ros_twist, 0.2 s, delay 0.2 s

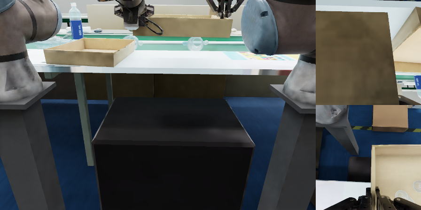R 288 -207 163, -16 0 -99, -4 100 0, 9. L 327 92 165, 90 1 -43, -1 100 -1, 10. Camera -528 1 217, 91 1 -41, 2 -100 1

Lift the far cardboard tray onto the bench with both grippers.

right_twist: {linear: {x: 0.031, y: -0.001, z: -0.023}, angular: {x: 0.00, y: 0.00, z: 0.00}}
right_gripper: {position: 0.000}
left_twist: {linear: {x: 0.034, y: -0.006, z: -0.020}, angular: {x: 0.00, y: -0.01, z: -0.01}}
left_gripper: {position: 0.000}
